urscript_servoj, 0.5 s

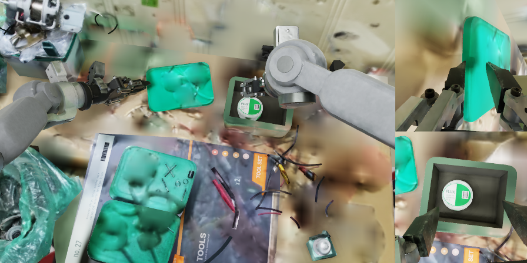R joints 25 57 -71 83 139 -32 56, 626 -108 142, 38 4 -92, 10 -100 0, 74. L joints -5 -61 86 -33 -145 31 32, 699 193 20, 51 -69 -52, 10 -55 83, 23. Camera 115 16 1010, 42 3 -91, 6 -100 0
servoj([0.4418, 0.9891, -1.2337, 1.4508, 2.4289, -0.5581, 0.9721]) # right
rq_move(41) # right
servoj([-0.0945, -1.0591, 1.5042, -0.5694, -2.5240, 0.5396, 0.5604]) # left
rq_move(188) # left

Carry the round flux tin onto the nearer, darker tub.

servoj([0.4307, 1.0633, -1.3618, 1.2991, 2.1837, -0.6680, 0.6127]) # right
rq_move(42) # right
servoj([-0.2007, -0.9100, 1.4902, -0.8344, -2.5661, 0.4773, 0.4197]) # left
rq_move(187) # left
